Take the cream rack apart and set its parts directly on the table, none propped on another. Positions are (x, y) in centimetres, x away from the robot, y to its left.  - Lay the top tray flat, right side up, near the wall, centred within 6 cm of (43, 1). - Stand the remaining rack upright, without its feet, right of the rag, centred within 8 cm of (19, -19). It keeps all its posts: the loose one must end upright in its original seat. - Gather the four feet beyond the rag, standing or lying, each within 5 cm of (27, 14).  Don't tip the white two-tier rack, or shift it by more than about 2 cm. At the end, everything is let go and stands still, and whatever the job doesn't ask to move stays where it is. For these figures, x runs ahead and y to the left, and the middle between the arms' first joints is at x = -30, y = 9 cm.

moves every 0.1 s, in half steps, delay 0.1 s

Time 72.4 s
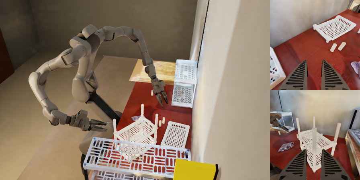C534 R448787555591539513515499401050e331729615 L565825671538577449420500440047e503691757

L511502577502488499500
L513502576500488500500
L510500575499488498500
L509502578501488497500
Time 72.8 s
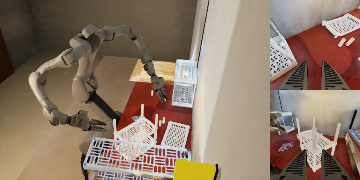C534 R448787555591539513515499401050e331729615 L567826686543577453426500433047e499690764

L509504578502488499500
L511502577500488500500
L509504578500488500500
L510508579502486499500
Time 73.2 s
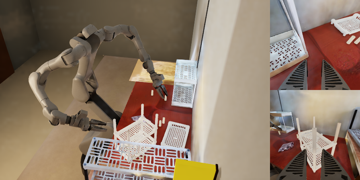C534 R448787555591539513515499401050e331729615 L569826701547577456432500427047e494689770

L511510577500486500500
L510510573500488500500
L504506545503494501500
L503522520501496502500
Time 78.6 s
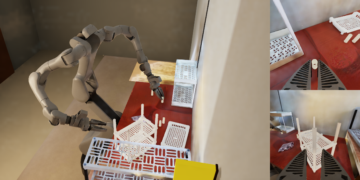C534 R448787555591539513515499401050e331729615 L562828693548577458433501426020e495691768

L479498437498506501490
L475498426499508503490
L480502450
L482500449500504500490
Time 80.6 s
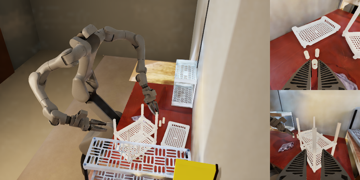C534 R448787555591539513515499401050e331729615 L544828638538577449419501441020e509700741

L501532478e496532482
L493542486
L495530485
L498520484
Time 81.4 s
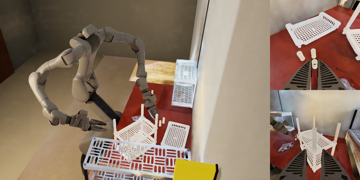C534 R448787555591539513515499401050e331729615 L544836632537578449419501442020e509707734

L502508493
L502508493
L501510491
L501506491
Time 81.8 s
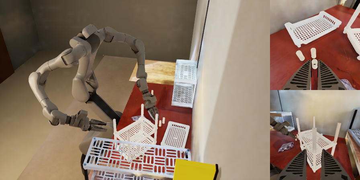C534 R448787555591539513515499401050e331729615 L545838632537578449419501442020e508708733

L498502494
L497502497
L497500497
L497500497
L497502497
L497502497
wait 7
L497500499498502501514
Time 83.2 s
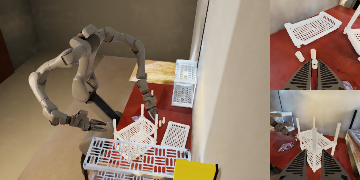C534 R448787555591539513515499401050e331729615 L545838631537577449419501442020e508709732

L497500499498502501512
L501500502500500500509
hold
hold
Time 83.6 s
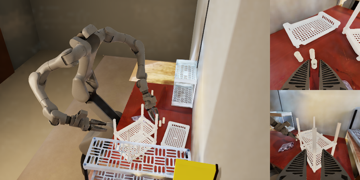C534 R448787555591539513515499401050e331729615 L544839631536577448418500443030e508708733

hold
L501478504
L498458505
L498436529500502500518
L498424552500504500518
L504450571500504500509
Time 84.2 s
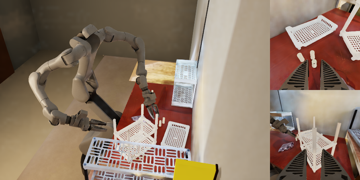C534 R448787555591539513515499401050e331729615 L543830634536577448417500443043e508703739

L506480575500504500500e476478575
L503496580502504499500e472488570
L495506557
L495506557501504502500
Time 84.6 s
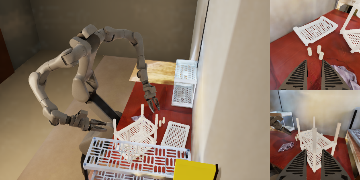C534 R448787555591539513515499401050e331729615 L544825648535577447416501446047e504697753

L494502566500508500500
L504498575500506500500
L505494549
L505496549499502498500
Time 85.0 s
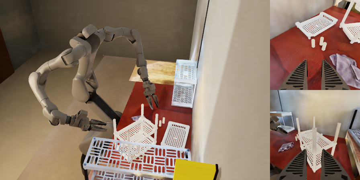C534 R448787555591539513515499401050e331729615 L543826661532578446413500450047e500695761

L500496559497506499500
L503496573498506501500
L508496552
L508496552500502500500
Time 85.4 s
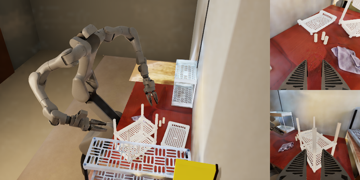C534 R448787555591539513515499401050e331729615 L542826672529577444411500454047e495692768

L502496563499506498500
L506498576499504498500
L506498553
L503500554500502500500
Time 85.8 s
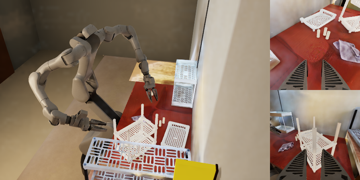C534 R448787555591539513515499401050e331729615 L543826684528577443410500456047e490690773

L498502565500506500500
L500502577502506499500
L500502553
L500500553500504500500
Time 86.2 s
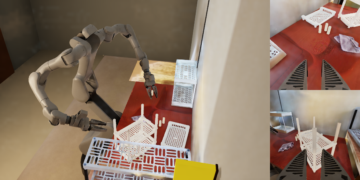C534 R448787555591539513515499401050e331729615 L543826696526577442408500460047e486688777

L498500565498506501500
L501502578500504500500
L531478540498504494500
L536474536497504492500
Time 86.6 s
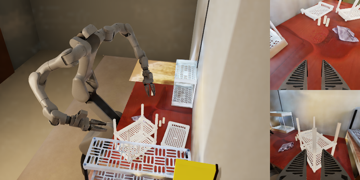C534 R448787555591539513515499401050e331729615 L539828709522578442407498463047e485687778

L510492558499506496500
L512492568499506498500
L512492545
L504498547499504498500
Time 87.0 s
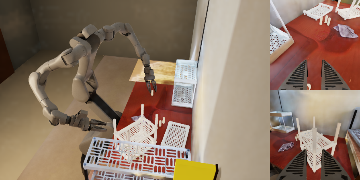C534 R448787555591539513515499401050e331729615 L542827720521577440406500466047e485687778

L499500562499506498500
L500502570500506500500
L501502544
L501520525
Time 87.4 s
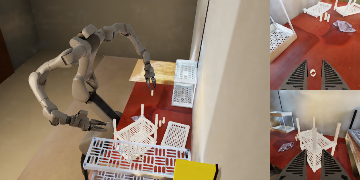C534 R448787555591539513515499401050e331729615 L542827733519577440405500470047e486689777

L500530517500502500500
L495534515e533540462
L497528510e528540464
L516506496
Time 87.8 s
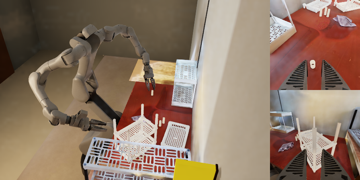C534 R448787555591539513515499401050e331729615 L540833738518578440404499470047e490695773

L505510496
L501514497
L501514496
L501512496
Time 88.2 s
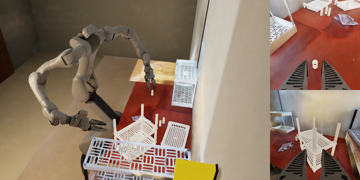C534 R448787555591539513515499401050e331729615 L542835738518578440404500471047e492699769

L501510496
L501510496
L501508496e508522482
L501508496e507520483
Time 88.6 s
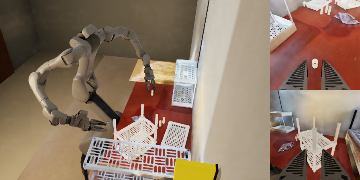C534 R448787555591539513515499401050e331729615 L541838738518578440404500471047e493701768

L515496488
L511496494
L506498498
L505498496
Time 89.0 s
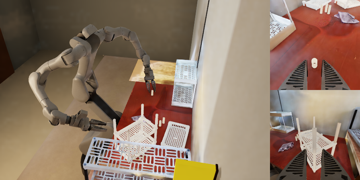C534 R448787555591539513515499401050e331729615 L541839738518578440404500471047e494703766

L502496495
L504496494
L504496494
L505496496
L505496496
L505496496
L505496496
L505496496
L505496496
L503496497497502499463
L501498497497502499463
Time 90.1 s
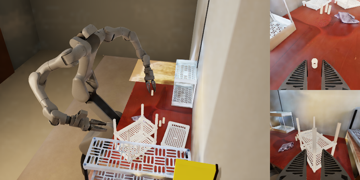C534 R448787555591539513515499401050e331729615 L542838737518577439404500471037e494703766

L495504504501500502483
L494506502501500502491
L494506502501500502491
L495506504503500501491
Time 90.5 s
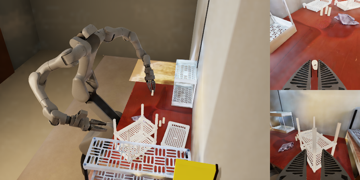C534 R448787555591539513515499401050e331729615 L542838737519577439404500472020e494703766

L495484504
L493464505
L508450504
L511448502
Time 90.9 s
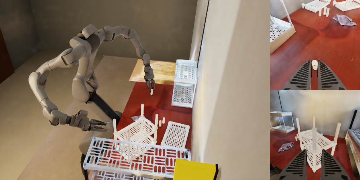C534 R448787555591539513515499401050e331729615 L541834737517577439404500472020e493698768

L507468502
L505486502
L496502506
L493506505
